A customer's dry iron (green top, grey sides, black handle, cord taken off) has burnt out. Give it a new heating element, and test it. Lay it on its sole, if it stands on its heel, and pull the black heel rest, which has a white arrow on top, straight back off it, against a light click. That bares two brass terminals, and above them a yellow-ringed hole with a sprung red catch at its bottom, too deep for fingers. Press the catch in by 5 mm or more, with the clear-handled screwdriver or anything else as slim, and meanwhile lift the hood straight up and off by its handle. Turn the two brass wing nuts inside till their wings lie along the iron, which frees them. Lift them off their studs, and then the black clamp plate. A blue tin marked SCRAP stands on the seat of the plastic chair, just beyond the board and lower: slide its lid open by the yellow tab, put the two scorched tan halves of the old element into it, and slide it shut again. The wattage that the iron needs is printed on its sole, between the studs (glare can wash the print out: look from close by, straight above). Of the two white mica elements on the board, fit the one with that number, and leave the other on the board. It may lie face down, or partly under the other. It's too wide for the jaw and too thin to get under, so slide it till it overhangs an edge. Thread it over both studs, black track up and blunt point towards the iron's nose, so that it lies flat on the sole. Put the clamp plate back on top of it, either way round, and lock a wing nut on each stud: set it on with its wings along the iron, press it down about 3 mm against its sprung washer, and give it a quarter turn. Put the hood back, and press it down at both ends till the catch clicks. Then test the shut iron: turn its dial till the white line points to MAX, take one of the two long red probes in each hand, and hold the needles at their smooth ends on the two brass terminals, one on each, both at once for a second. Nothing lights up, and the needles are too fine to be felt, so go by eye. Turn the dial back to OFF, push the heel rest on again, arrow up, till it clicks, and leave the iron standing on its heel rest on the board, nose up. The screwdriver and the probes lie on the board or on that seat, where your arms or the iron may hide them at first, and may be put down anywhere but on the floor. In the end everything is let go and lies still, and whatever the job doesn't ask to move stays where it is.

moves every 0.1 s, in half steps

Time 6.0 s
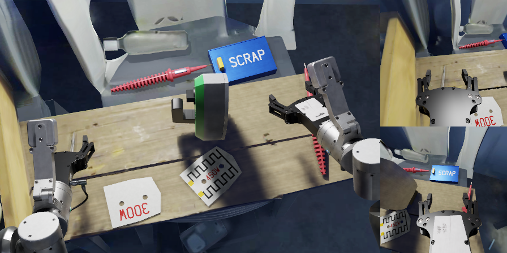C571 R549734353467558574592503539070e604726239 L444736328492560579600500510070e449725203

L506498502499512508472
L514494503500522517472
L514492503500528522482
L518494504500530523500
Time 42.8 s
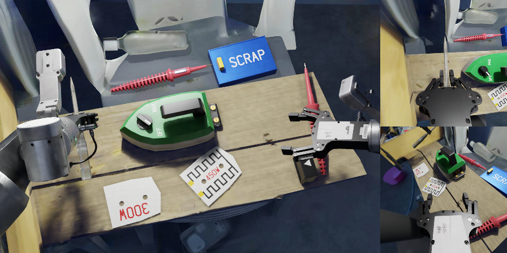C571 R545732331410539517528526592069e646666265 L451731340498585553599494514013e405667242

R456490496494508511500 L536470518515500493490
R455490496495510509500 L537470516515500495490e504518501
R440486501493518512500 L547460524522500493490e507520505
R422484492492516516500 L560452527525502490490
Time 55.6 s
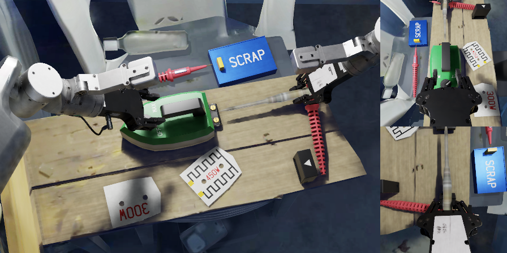C571 R556756360444582487477500597019e618674298 L487733343569571516523500403041e416668259

hold
L512510502500502500500
L521520506
L518518503498504499500
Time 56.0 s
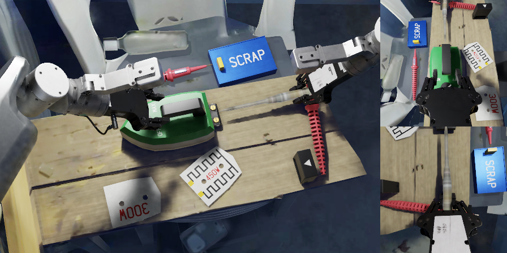C571 R556756360444582487477500597019e618674298 L489735344569571516522500403041e417669261

L514516503
L513514505
L516516502
L515514501
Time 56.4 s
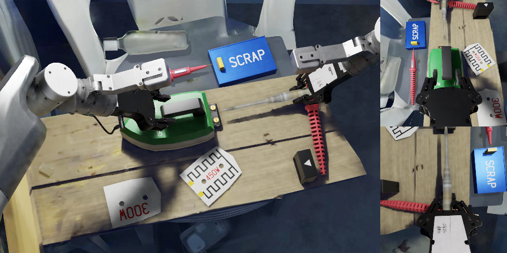C571 R556756360444582487477500597019e618674298 L492738345569571515521499402041e419671263

L510510502
L510508502
L510510502
L510512502
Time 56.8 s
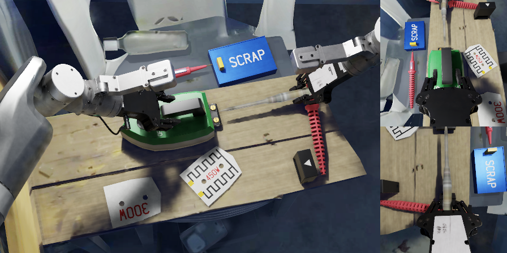C571 R556756360444582487477500597019e618674298 L494740345569571515521499402041e420672264

L508508501
L504502501
hold
hold
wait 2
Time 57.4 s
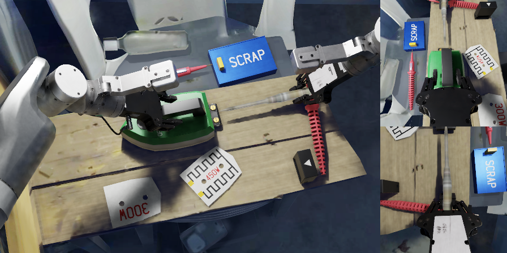C571 R556756360444582487477500597019e618674298 L495741345569571515521499402041e421672264

L500500500500500500460
L500500500500500500460
L500500500500500500471
L500500500500500500480
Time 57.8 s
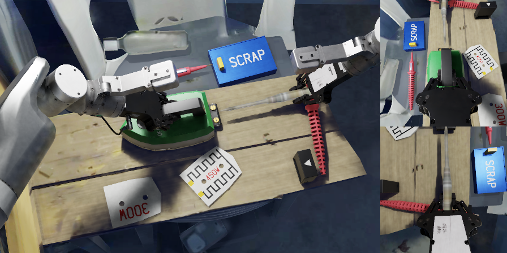C571 R556756360444582487477500597019e618674298 L495741345569571515521499402022e421672264

L500500500500500500480
L500500500500500500480
R490496498
R482492496
R479492494
R481494495501500498490
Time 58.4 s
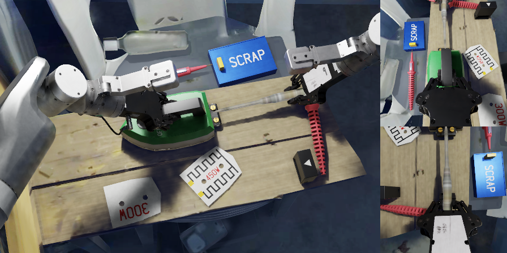C571 R553755359444582487477500597019e618673298 L495741345569571515521499402022e421672264

R482498496
R482500496
R482500496
R482500496e493488508
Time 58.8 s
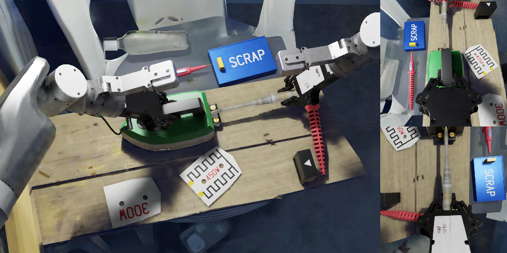C571 R550755358444582487477500597019e617673299 L495741345569571515521499402022e421672264

R486498497e493486508
R488498498
R484498496
R484498496
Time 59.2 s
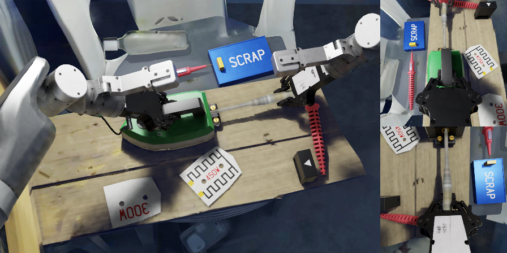C571 R548755358445582487477500597019e617671300 L495741345569571515521499402022e421672264

R489498496
R493498497
R494498498
R494498498
R494498498
R496498499
R496498499
R496498499
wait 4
R496500499
R496500500
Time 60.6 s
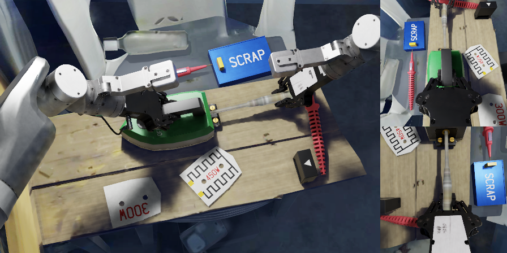C571 R547755357445582487477500597018e617671300 L495741345569571515521499402022e421672264

R496500500
hold
L500492500
L500484500
L500464500
L504448501
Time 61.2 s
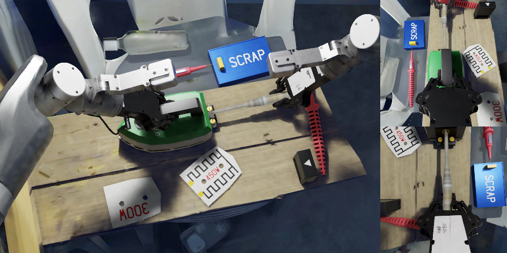C571 R546755357444582487477500597019e616671300 L494738345568572514522499402022e420671264

L505430504
R506502500e499488504 L501424503
R522502504e501486503 L470440501503488499490
R533502508 L441460497503474499490
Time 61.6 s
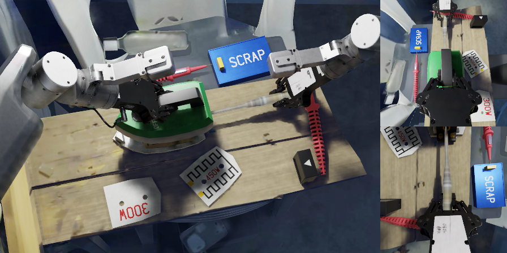C571 R546754357444582487476500597019e616670300 L492727344568571518527499404022e416666260

R533502510 L443480493502476501490
R535498505499508497490 L447482488502480501490
R539492500499514497490 L439484486501476498490
R537490499499514497490 L438486489501476498490e468510443
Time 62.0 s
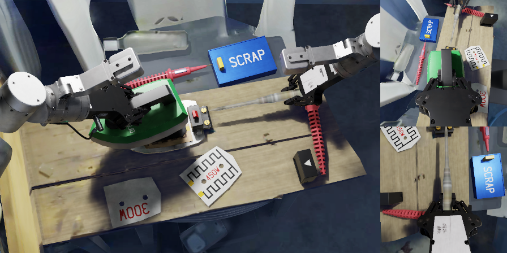C571 R552753358444582489481500598019e620669298 L479724342564571530543499410022e409665250

R521484489501520496490 L438490487500476500490e471512442
R508480478501530496490 L437490485501472498490
R504482474499524497490 L443492487501476498490
R501486475499524497490 L442500484502476501490
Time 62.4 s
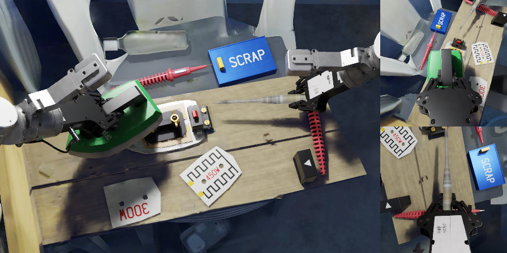C571 R553750355445584500499500600018e629666292 L467723340557571541558499419022e404667239

R499488474501534498490 L436502482503470499490
R502492477500522500490 L454502487501478498490
R503500475500522500490 L459508491500478500490
R502506477501534498490 L451512494502470501490
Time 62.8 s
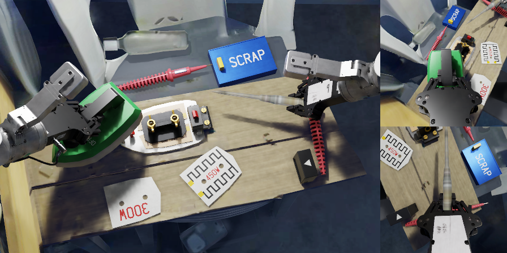C571 R553748351447584512520498598018e634665286 L457725338549570551573500431022e401667230

R502512467498538499490 L433522496500464500490
R499514468498536499490 L434526499498464499490
R502512477496522499490 L461516500500478500490
R501516481496522499490 L468512499500486500490
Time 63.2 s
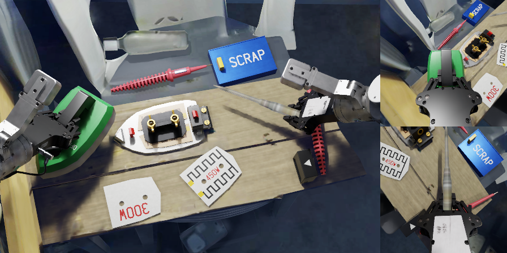C571 R552749347451584523541498591018e638666281 L447730337537571560585500447022e400667223

R505518487498532499490 L464510504500484500490
R503518480498520499490 L469508503500486500490
R504518482496522499490 L487500501
R505522487496534499490 L497496501
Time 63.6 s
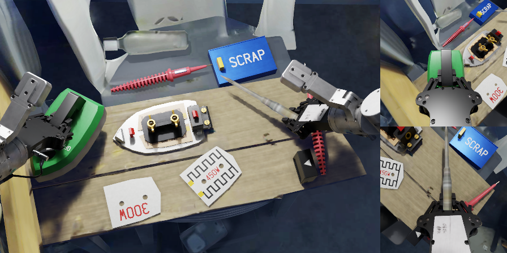C571 R552751346456584533558499581018e639667279 L443732337533572561588499453022e400667222

R504530482494534498490 L497494503
R502530484494528498490 L499494504
R500526487496522499490 L499494504
R500518489496512499490 L499496502
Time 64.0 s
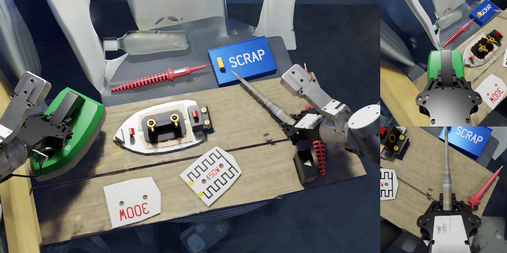C571 R552755344464585539572500569018e638670280 L442731338533571562588499453022e400667222

R501518492
R503518497e499514497
R505522498e499514497
R507524494
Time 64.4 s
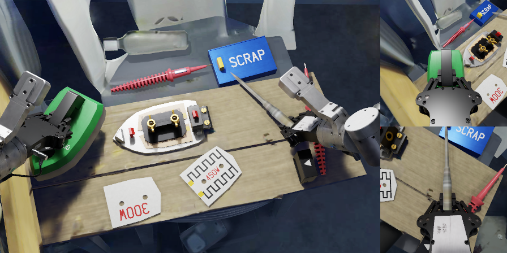C571 R551757344464585539573500569018e638672280 L442731338533571562588499453022e400667222

R506520496
R506514496
R506510496
R506508496
R506508496
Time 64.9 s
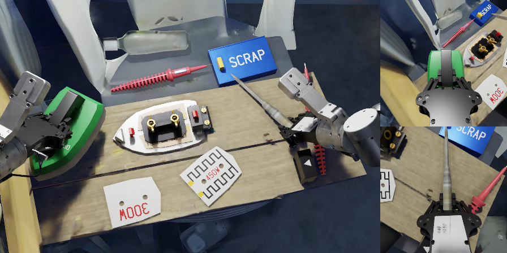C571 R551758344464585538573500569018e637672280 L442731338533571562588499453022e400667222

R506508496
R505506498
R503504499
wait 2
R503502499500500500514
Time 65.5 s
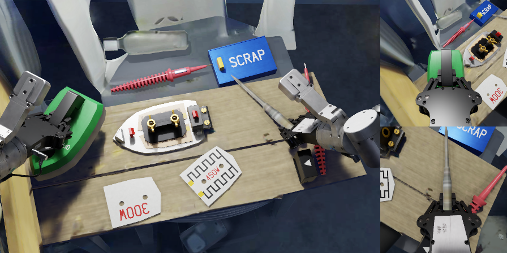C571 R552759344464585538573500568019e637672280 L442731338533571562588499453022e400667222

R503502499500500500513
R502500501500500500511
hold
hold
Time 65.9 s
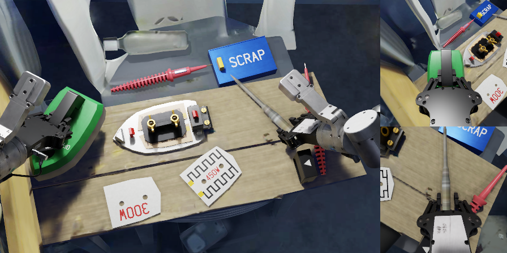C571 R552759344464585538573500568030e638672280 L442731338533571562588499453022e400667222

hold
hold
R508480490
R515460482
R482454487498508499500
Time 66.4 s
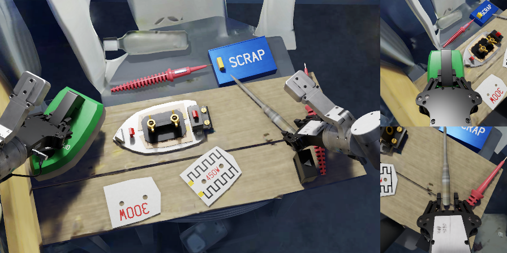C571 R554755341466586538575500567030e639671278 L442731338533571562588499453022e400667222

R447458493498516499500
R432466494500510500500
R431474495498510499500
R428478498498514499500
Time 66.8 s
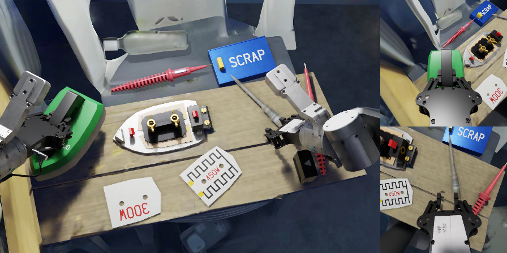C571 R543750340472587540582500558030e633674285 L442731338533571562588499453022e400667222

R423478499497512501500
R425480500497512501500
R422478503498514499500e432536545
R423478499498512499500e429532542
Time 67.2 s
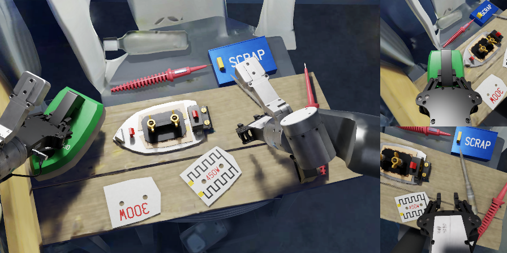C571 R529746341477588541587500549030e620679294 L442731338533571562588499453022e400667222

R422480496497514501500
R424480497498516499500
R426476498498514499500
R426476498497512501500e421482541
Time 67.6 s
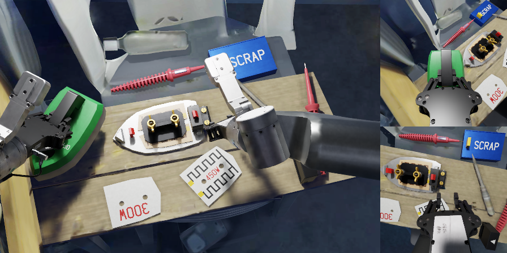C571 R515742340482589541592501538030e605682302 L442731338533571562588499453022e400667222

R425474500497514501500e418464542
R431474502499514497500
R435482501499512497500
R445488505501510498500
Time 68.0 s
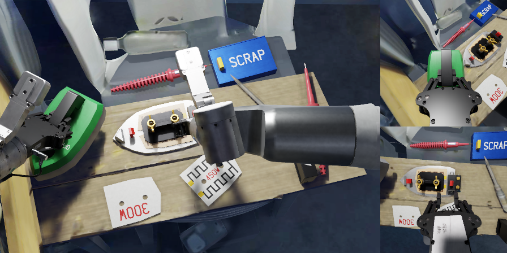C571 R502739340487590540596501528030e590675309 L442731338533571562588499453022e400667222

R456492505501510498500
R464494504499508497500
R473494505499506497500
R485502507
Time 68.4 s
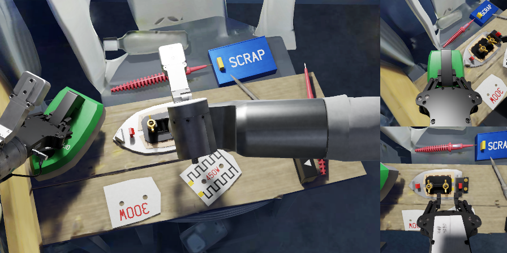C571 R496738340490591540597501523030e581671310 L442731338533571562588499453022e400667222

R493510506
R496516505
R497516503
R497516503
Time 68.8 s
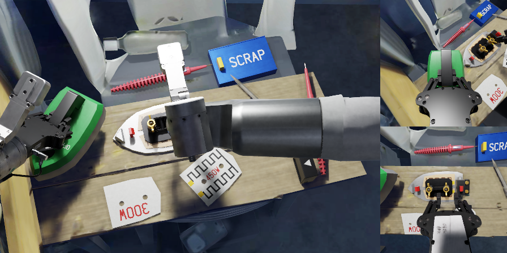C571 R495740342490591541597501523030e580671310 L442731338533571562588499453022e400667222

R497516503
R497512501
R499506497
hold
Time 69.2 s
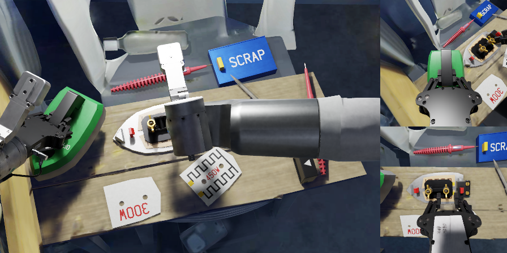C571 R495742343490591541597500523030e580672310 L442731338533571562588499453022e400667222

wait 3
R497514501
R496526505
R497528507501498498500
R498522506
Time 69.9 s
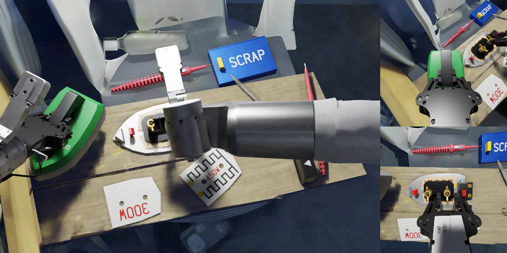C571 R494746344490591541597500524030e579673310 L442731338533571562588499453022e400667222

R499514504
R499512504
R498512506
R498514506
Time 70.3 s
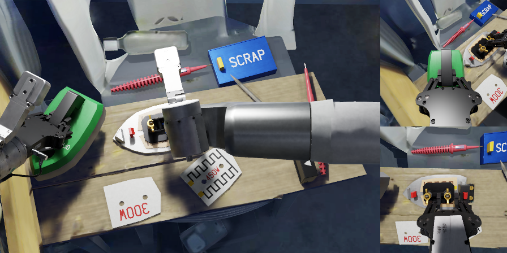C571 R494749345490591541597500524030e578674310 L442731338533571562588499453022e400667222

R500514506
R500512504
R501508503
hold
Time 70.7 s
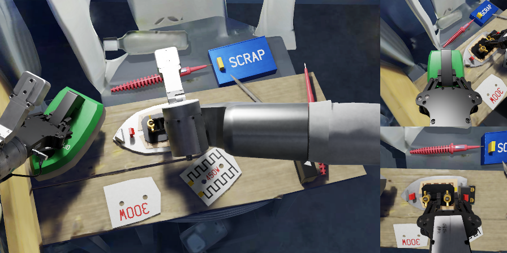C571 R494750345490591541597500524030e577675309 L442731338533571562588499453022e400667222

hold
hold
hold
R500500500500500500470
R500500500500500500470
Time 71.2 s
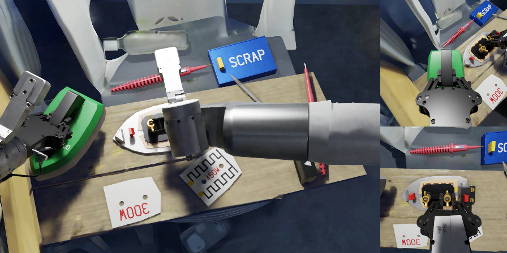C571 R494751345490591541597500524017e577675309 L442731338533571562588499453022e400667222

R500500500500500500482
R500500500500500500486
R500500500500500500485
R500500500500500500485
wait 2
R498500499500486500490
R498500499500474500490
